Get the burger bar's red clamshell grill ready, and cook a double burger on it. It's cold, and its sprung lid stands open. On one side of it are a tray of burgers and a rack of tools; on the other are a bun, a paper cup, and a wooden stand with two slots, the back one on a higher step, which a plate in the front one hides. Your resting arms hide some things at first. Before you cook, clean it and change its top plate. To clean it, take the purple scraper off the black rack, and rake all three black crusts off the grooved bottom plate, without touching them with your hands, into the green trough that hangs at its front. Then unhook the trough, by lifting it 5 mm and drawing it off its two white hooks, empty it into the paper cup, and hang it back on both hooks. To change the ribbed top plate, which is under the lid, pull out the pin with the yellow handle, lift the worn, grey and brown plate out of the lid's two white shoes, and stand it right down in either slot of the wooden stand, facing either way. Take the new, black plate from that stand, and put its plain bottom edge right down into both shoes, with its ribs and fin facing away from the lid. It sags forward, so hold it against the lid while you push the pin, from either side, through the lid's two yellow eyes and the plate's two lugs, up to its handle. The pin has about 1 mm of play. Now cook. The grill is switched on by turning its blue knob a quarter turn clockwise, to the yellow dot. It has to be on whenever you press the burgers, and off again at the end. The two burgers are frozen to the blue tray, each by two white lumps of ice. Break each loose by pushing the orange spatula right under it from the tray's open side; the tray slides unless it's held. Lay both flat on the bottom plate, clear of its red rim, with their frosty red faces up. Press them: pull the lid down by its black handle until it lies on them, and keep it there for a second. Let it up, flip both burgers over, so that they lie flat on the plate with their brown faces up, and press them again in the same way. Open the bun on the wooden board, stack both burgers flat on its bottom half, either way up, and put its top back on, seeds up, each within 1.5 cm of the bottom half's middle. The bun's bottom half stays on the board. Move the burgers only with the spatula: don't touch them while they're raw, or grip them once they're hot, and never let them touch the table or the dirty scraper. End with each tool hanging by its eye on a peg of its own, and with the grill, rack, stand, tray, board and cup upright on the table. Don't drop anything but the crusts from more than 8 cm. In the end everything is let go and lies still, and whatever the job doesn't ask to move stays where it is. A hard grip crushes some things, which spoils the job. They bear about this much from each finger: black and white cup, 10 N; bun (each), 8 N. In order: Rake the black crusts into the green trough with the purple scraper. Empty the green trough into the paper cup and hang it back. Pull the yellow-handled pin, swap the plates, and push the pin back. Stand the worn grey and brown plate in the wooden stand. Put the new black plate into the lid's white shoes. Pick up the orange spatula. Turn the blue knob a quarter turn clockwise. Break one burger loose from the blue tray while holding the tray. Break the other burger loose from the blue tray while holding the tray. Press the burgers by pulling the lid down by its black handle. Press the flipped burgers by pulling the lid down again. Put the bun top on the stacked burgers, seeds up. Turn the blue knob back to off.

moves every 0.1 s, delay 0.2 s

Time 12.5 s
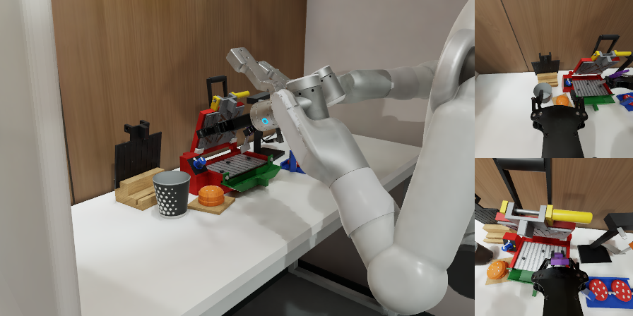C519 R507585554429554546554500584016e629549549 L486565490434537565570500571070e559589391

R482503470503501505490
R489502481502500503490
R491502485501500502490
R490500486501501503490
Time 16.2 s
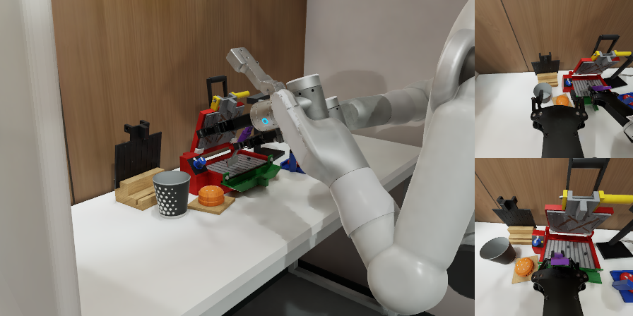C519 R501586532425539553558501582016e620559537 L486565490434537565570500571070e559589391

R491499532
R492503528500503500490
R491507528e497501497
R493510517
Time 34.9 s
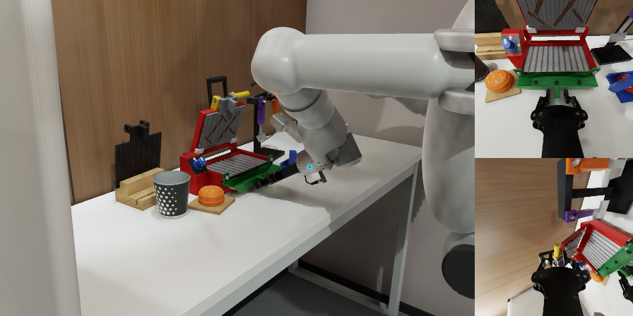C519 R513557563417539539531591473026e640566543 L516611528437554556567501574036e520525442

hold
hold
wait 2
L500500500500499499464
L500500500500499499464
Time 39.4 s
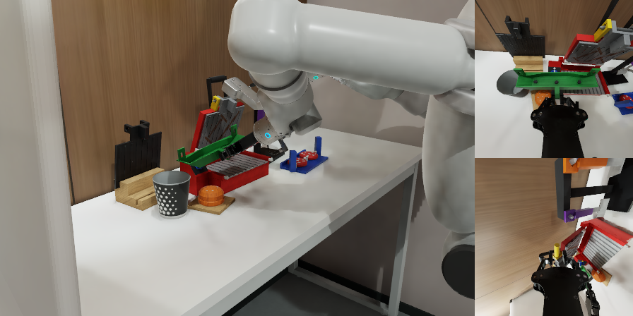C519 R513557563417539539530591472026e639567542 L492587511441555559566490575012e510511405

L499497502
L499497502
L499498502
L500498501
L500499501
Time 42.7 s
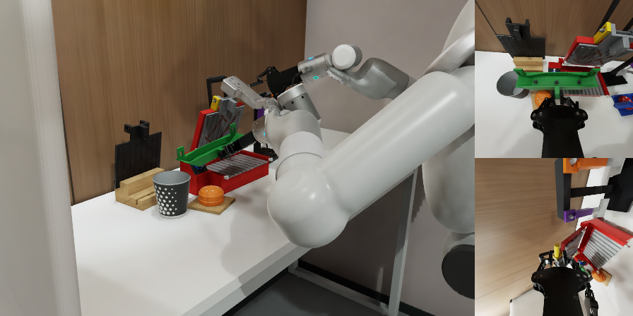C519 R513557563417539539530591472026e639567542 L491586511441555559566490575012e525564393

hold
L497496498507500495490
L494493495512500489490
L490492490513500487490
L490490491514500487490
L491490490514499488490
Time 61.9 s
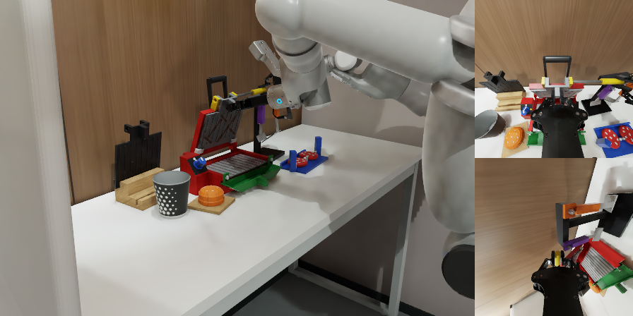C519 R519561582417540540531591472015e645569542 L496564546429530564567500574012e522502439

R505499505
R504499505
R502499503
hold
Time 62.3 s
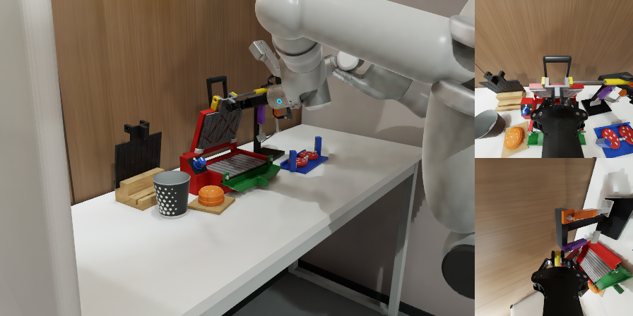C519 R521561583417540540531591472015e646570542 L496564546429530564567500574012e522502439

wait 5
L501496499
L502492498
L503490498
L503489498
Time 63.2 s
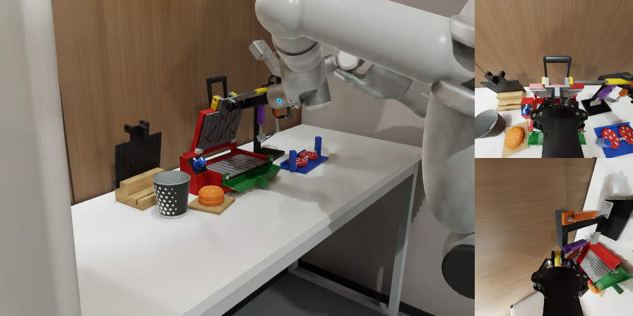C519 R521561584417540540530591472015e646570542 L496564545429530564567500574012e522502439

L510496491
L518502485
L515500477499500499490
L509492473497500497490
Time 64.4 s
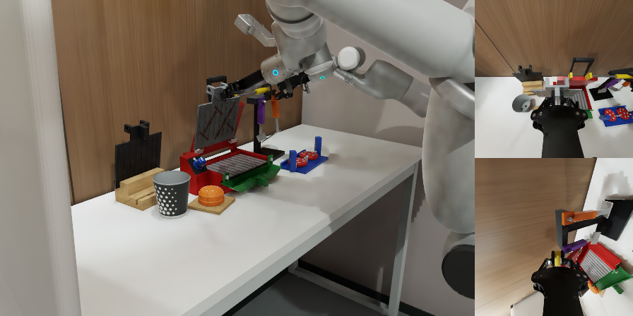C519 R521561584417540540530591472015e646570542 L491552520433546558566501575012e517490410

L475499489500499499490
L474499488
L470498488500499500490
L463499484
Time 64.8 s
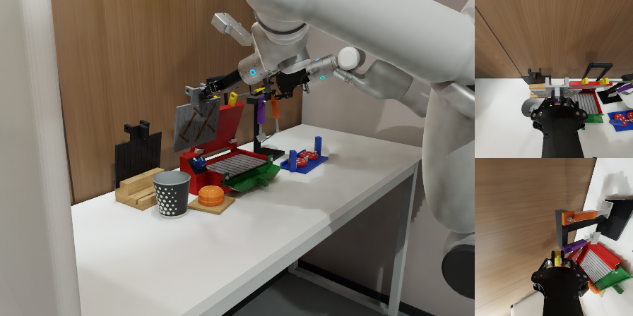C519 R521561584417540540530591472015e646570542 L480552515433547558565500576012e515494401

L475497490e498510488
L474498489500498500490e498510488
L470501488
L464501485500499499490
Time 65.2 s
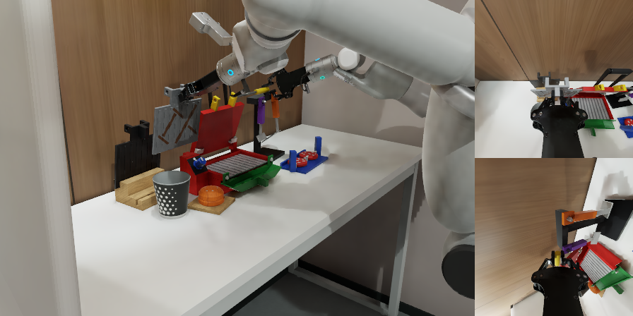C519 R521561584417540540530591472015e646570542 L468551510433548557565500576012e514497395

L475501489
L477510493498498498490
L476521497496498496490
L483516498497498497490
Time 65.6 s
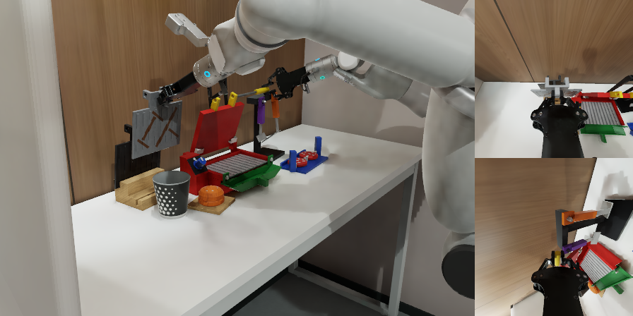C519 R521561584417540540530591472015e646570542 L457553506433549556564499577012e514499392

L494520505497499497490
L500525511496499496490
L502528511496499496490
L501520509497499497490e496511514
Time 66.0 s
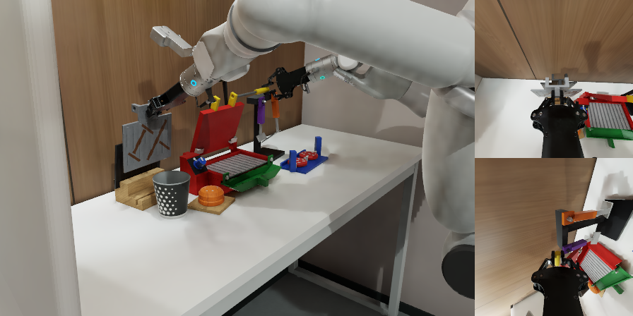C519 R521561584417540540530591472015e646570542 L451561506435556551562500579012e513501397

L500516505e497512507
L500513504
L500512502
L500509503500500499490
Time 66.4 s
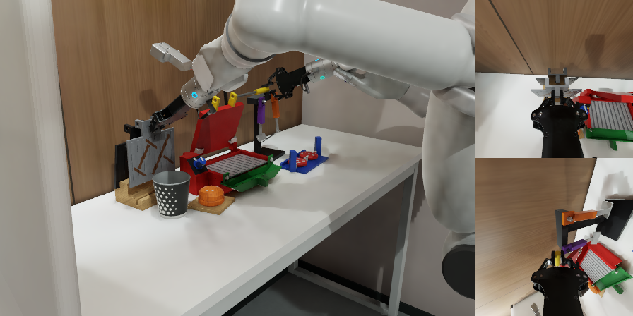C519 R521561584417540540530591472015e646570542 L452570508436560548561500579012e512504402

L500508502
L500506502
L501506502
L500507502
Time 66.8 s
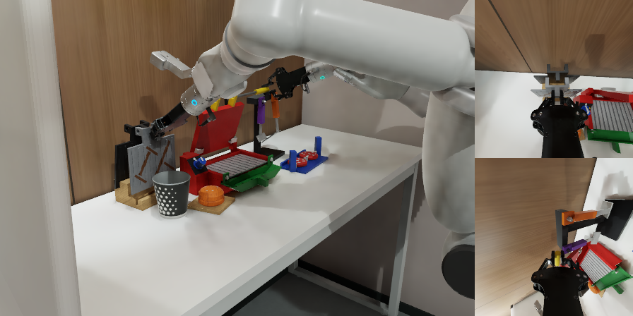C519 R521561584417540540530591472015e646570542 L452573509437561548560500580012e511506403

L500506502e498508501
L500502501e499507500
hold
hold
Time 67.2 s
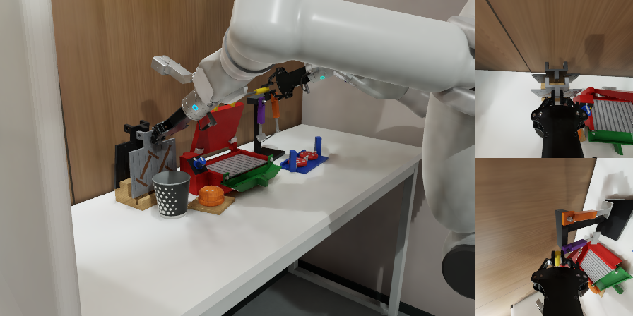C519 R521561584417540540530591472015e646570542 L452576510437561548561500579012e511507404

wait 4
L500503500499500500490
L500506500498500499490
L500507501
L500508501
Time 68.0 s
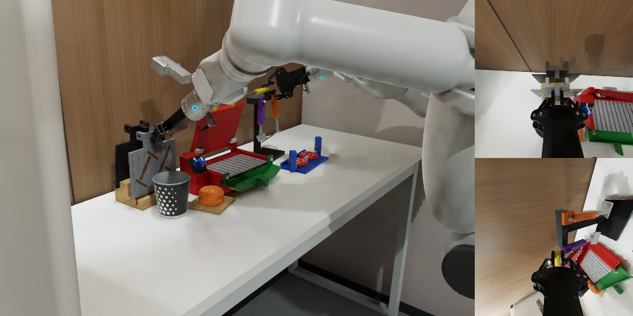C519 R521561584417540540530591472015e646570542 L452576509437561548561500580012e511508404

L501506501
L501507501
L501508501
L501506501
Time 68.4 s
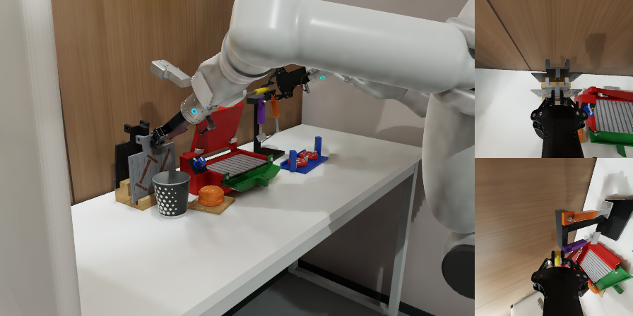C519 R521561584417540540530591472015e646570542 L452579509437562547560501580012e511509405

L501505501
L501505501
L501505501
L501505501
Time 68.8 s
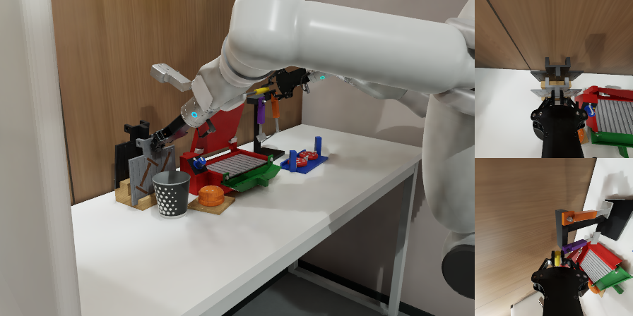C519 R521561584417540540530591472015e646570542 L452580509437562547560501580012e510510405

L501504501e499506500
L501503501e499505499
L501503500
L501503500
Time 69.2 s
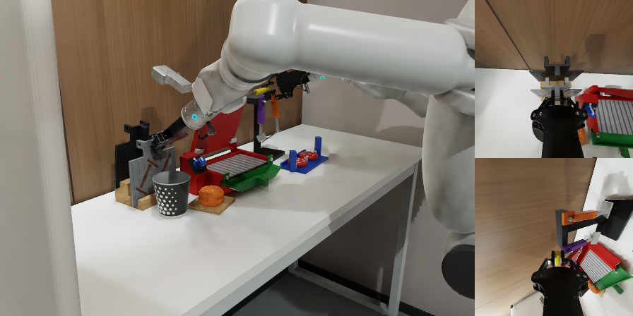C519 R521561584417540540530591472015e646570542 L452581510437562547561501580012e510511405

L501503499
L501502499
L501502500
L501502500
L501502500
L500500500
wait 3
L500500500500500500521
L500500500500500500521
L500500500500500500517
L500498501
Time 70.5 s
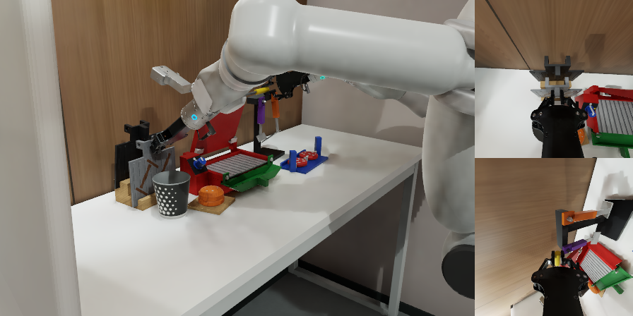C519 R521561584417540540530591472015e646570542 L452582510437562547561501580021e510511405

L500498501
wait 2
L509490494
L518481487
L517472489503500504500
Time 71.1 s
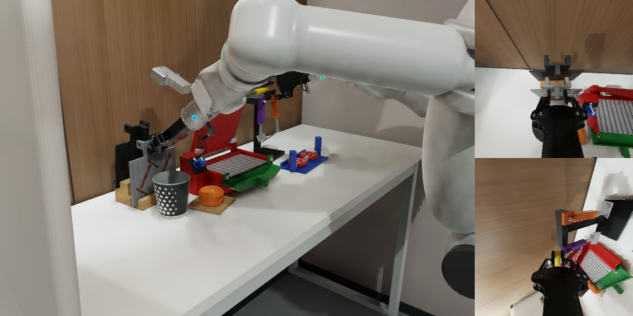C519 R521561584417540540530591472015e646570542 L453581509437562547561501580031e510511404

L512469494506500507500
L500481501505500506500
L490492506503500504500
L488497508502500503500
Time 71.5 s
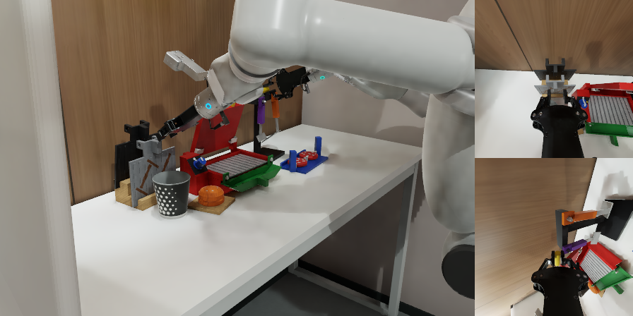C519 R521561584417540540530591472015e646570542 L458571506434556550560501580031e511508398

L490499506
L491500505501500501500
L493499504501500502500
L494499504
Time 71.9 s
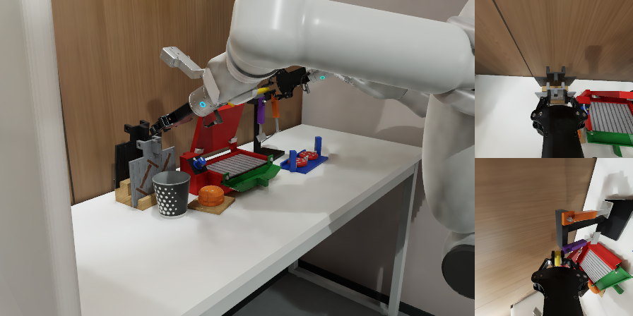C519 R521561584417540540530591472015e646570542 L454570509432552551560501580031e511509399

L494500504501500501500
L493500504502500501500
L495500503
L498500501
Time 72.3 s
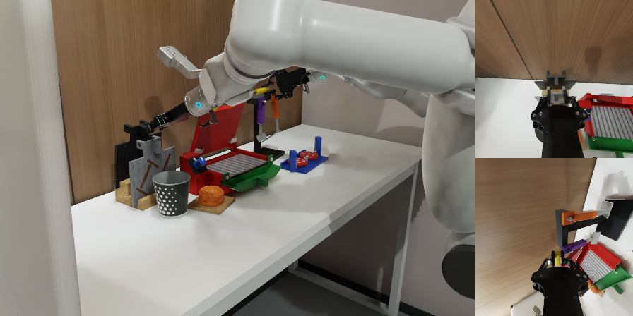C519 R521561584417540540530591472015e646570542 L451569510431550552560500580031e511509401

hold
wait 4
L494503504
L490506507500500501500
L490507507
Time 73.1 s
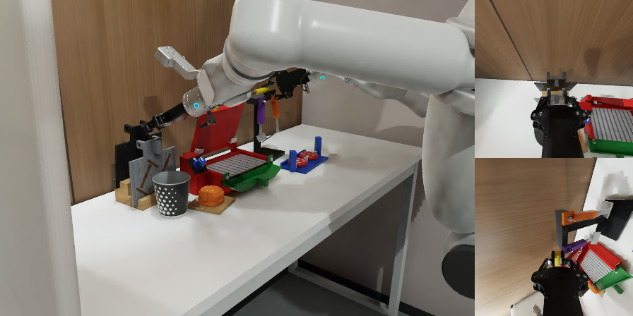C519 R521561584417540540530591472015e646570542 L450569511431549553560500580031e511510402

L494506505
L495505503
L495504503
L494504503
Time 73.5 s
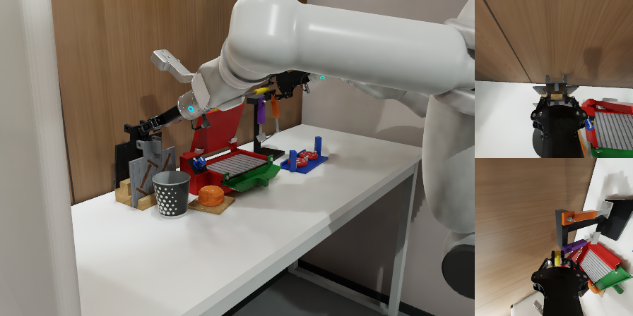C519 R521561584417540540530591472015e646570542 L447571514430549553561500580031e510511405

L494504503
L495505503
L496504503
L498503502
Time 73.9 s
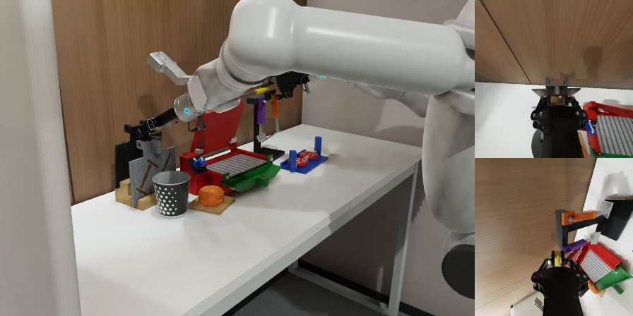C519 R521561584417540540530591472015e646570542 L444573515430548553560500580031e510512407

hold
hold
hold
hold
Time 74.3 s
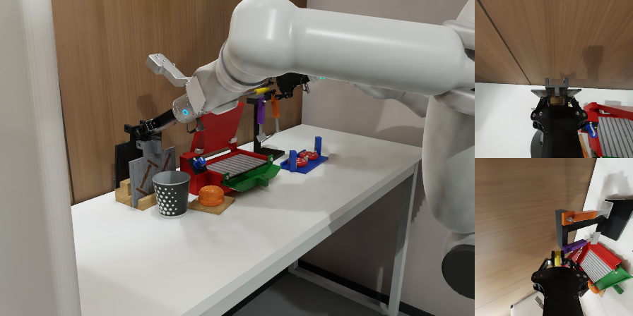C519 R521561584417540540530591472015e646570542 L444573516430548553560501580031e510512409

hold
L500500500500499500469
L500500500500499500469
L500500500500500500481
L500500500500500500489
L500500500500500500489
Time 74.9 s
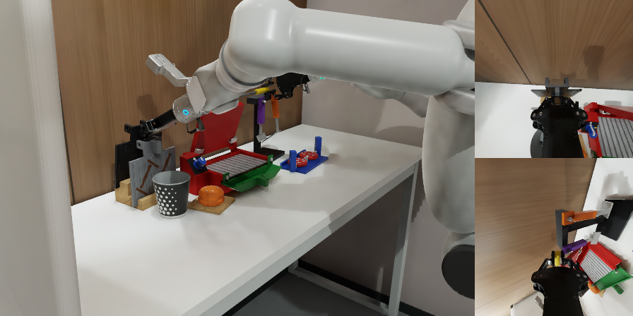C519 R521561584417540540530591472015e646570542 L444574516430549552560501580012e510512409

L500500500500500500489
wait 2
L501491499
L502481498
L503470500
L503466502501500502490
L505455508502500503490
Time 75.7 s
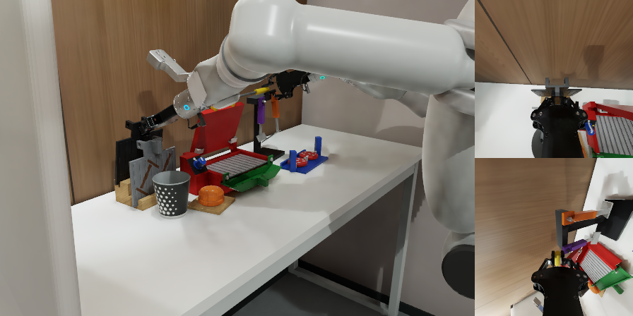C519 R521561584417540540530591472015e646570542 L445570515430549552560501580012e511510408

L507445512503500504490
L513443511503500505490
L518450507503501504490
L523467495503501504490
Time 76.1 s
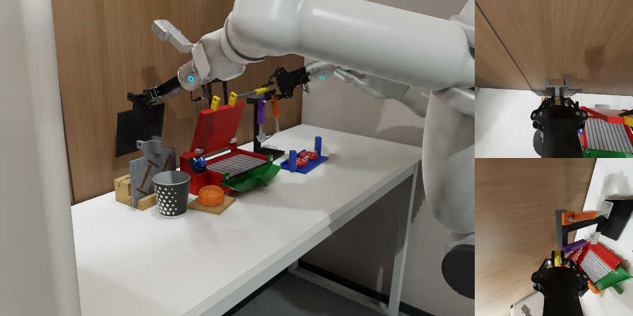C519 R521561584417540540530591472015e646570542 L447553518428546553560501580012e512505406

L525479484503500505490
L521490485502500503490
L522496484502500503490
L525499480502500503490
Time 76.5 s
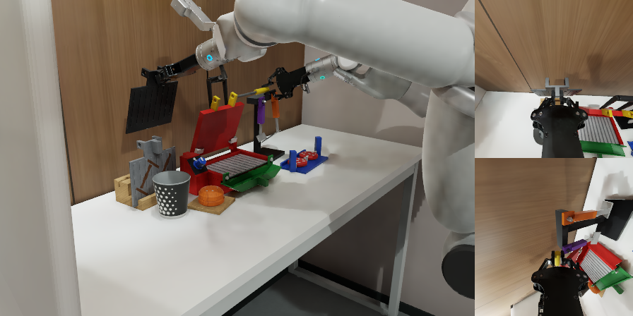C519 R521561584417540540530591472015e646570542 L457541516427540555561502579012e513501400

L529503478501501503490
L517500487
L520503494
L528505495
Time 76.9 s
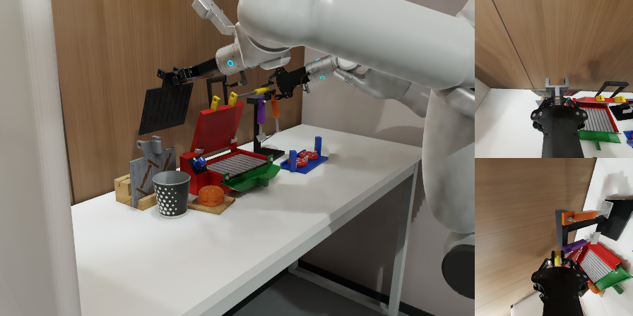C519 R521561584417540540530591472015e646570542 L467542509426536556561503579012e513501393

L531507497501501501490
L529510503500502500490
L531513508
L534514511499502499490
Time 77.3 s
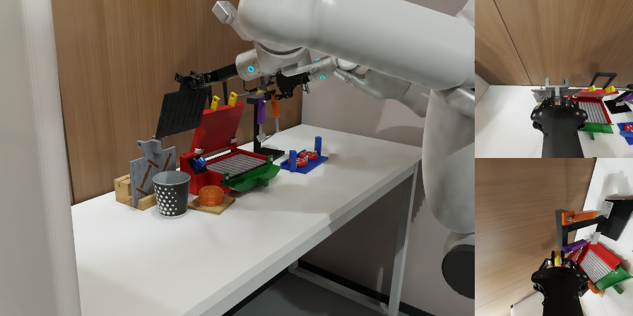C519 R521561584417540540530591472015e646570542 L477544507425535557561503579012e513501393

L522509508
L521508508500501499490
L526510511500501499490e501492523
L534514515499503498490e502490529
